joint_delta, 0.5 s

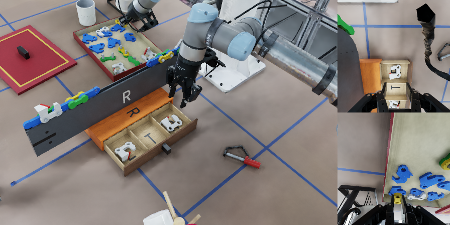R joints 8 -86 124 -121 88 -13, 206 -431 58, 6 -62 -78, 99 11 0, 23. L joints -24 -123 -110 -84 -95 107, 386 115 125, 21 0 -98, 0 100 0, 55. Camera 936 621 904, -47 -46 -75, -75 66 7

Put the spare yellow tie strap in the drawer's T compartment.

R498520522459500502477 L500500500500500500501
